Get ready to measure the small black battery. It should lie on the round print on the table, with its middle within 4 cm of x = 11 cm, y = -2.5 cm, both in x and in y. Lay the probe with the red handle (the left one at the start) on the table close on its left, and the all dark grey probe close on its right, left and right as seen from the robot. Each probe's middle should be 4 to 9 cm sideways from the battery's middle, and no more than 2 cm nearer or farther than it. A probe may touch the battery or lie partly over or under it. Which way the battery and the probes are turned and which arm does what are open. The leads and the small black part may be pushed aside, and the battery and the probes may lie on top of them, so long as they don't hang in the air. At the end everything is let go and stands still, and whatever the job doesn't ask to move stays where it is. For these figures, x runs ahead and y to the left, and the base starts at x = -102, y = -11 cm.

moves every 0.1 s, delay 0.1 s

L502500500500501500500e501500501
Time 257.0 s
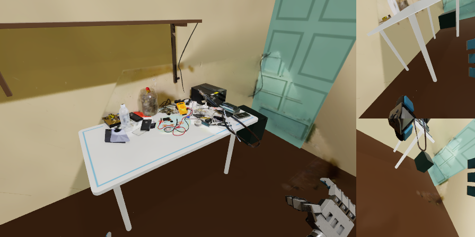C532 R629667361491571570401497490142e621638259 L389697333472539588596509526144e375645247 E500532

L509501502501504501500e502500503
L518502504502507503500e505500505
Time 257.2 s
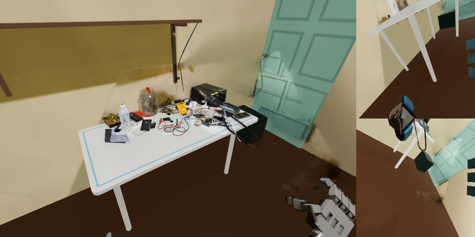C532 R629667361491571570401497490142e621638259 L390697333474539588596509525144e376645247 E500532

L527502505503511505500e507499508
L534501506504515506500e509499511
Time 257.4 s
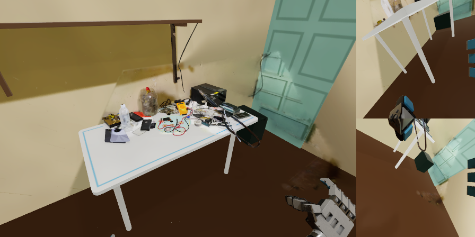C532 R629667361491571570401497490142e621638259 L395698334478536591598512519144e377644248 E500532

L541500506505519508500e511498514
L546498507507522509500e512497515
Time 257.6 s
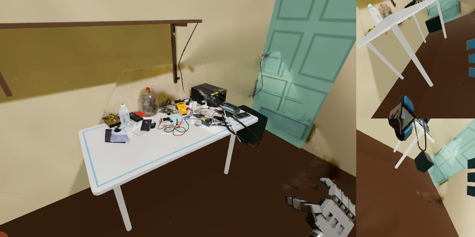C532 R629667361491571570401497490142e621638259 L402698335488532594598517507144e379644250 E500532

L550495507509525510500e513496517
L553492507510527512500e515495518
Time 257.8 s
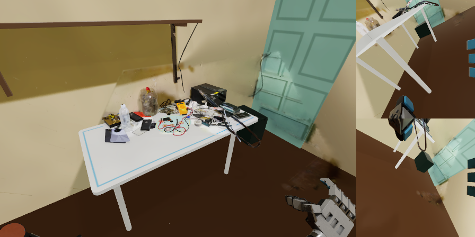C532 R629667361491571570401497490142e621638259 L413698336503526596597524490145e382643254 E500532

L554489507513529514500e516494519
L554486507515532515500e515493519
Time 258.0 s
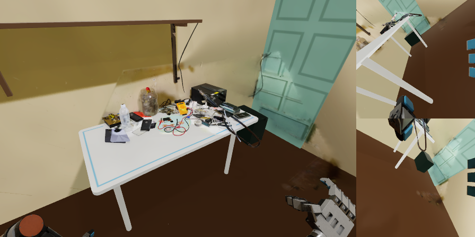C532 R629667361491571570401497490142e621638259 L424696337522519596590535473145e385642258 E500532

L553483506517533516500e515491521
L550479507519534517500e516490520
